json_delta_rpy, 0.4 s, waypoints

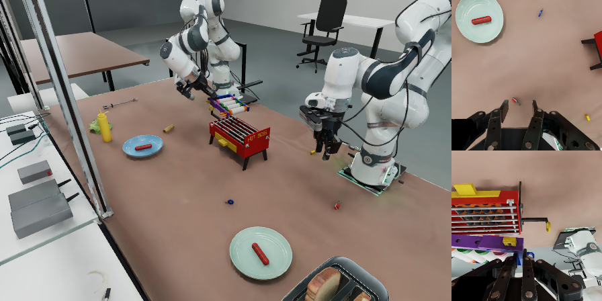R 341 -146 258, -67 0 -74, -6 -100 5, 8. L 330 470 242, 1 0 -100, -41 -91 0, 45. Camera 1126 908 806, -53 -65 -55, -78 63 0

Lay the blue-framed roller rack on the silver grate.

{"right": {"position": {"x": -4.1, "y": 5.3, "z": -47.8}, "rotation": {"roll": 3.0, "pitch": 3.0, "yaw": 0.3}, "grip": 0.00}, "left": {"position": {"x": 0.1, "y": 0.0, "z": 0.0}}}
